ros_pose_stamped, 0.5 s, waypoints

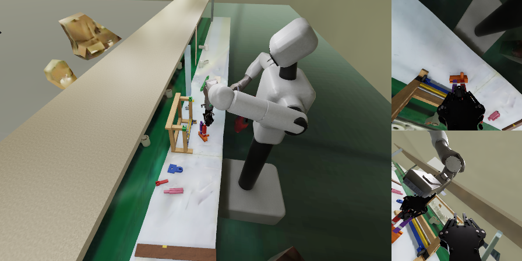R 358 -201 251, 67 62 40, 24 -69 68, 19. L 352 -48 113, 2 1 -100, -64 77 0, 13. Camera 303 798 906, 10 -70 -71, -99 -15 0
right_pose: {position: {x: 0.3580, y: -0.2009, z: 0.2511}, orientation: {x: 0.384, y: 0.389, z: 0.837, w: 0.035}}
right_gripper: {position: 0.0187}
left_pose: {position: {x: 0.3516, y: -0.0484, z: 0.1133}, orientation: {x: -0.340, y: 0.940, z: 0.002, w: 0.011}}
left_gripper: {position: 0.0133}

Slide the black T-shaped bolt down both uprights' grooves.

right_pose: {position: {x: 0.3580, y: -0.2010, z: 0.2511}, orientation: {x: 0.383, y: 0.389, z: 0.837, w: 0.035}}
right_gripper: {position: 0.0196}
left_pose: {position: {x: 0.3519, y: -0.0474, z: 0.1033}, orientation: {x: -0.338, y: 0.941, z: 0.004, w: 0.014}}
left_gripper: {position: 0.0000}
